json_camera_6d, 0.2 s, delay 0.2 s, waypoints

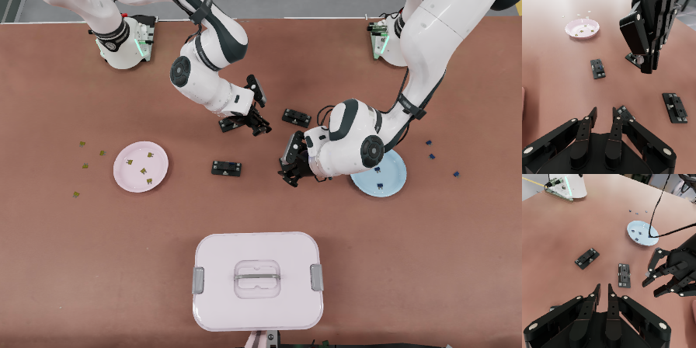R 15 -148 1019, 58 24 78, 31 82 -48, 18. L 73 -19 1008, -49 8 87, 36 -89 29, 35. Camera 1034, -2 -35 -94
{"right": {"position": [0.015, -0.148, 1.019], "rotation": [0.754, -0.524, -0.397, 0.315, 0.818, -0.481], "gripper": 0.018}, "left": {"position": [0.073, -0.019, 1.008], "rotation": [-0.793, -0.457, -0.402, 0.364, -0.886, 0.288], "gripper": 0.035}}

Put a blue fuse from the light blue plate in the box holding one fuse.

{"right": {"position": [0.051, -0.185, 1.014], "rotation": [0.690, -0.645, -0.328, 0.433, 0.731, -0.528], "gripper": 0.018}, "left": {"position": [0.154, -0.036, 0.995], "rotation": [-0.799, -0.516, -0.308, 0.427, -0.849, 0.312], "gripper": 0.035}}
